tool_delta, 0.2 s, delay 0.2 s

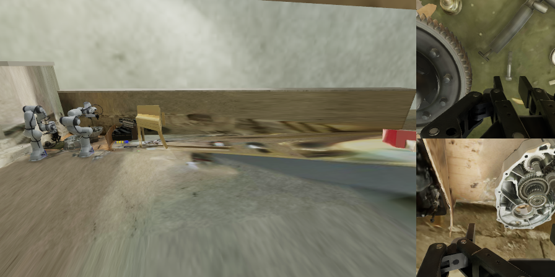R -1760 811 2895, -9 86 50, -98 1 -18, 88. L -2409 1168 2850, 1 100 -1, 48 0 87, 26. Camera 1229, 0 36 93, 100 0 0

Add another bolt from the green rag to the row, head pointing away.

L510506522502501500501
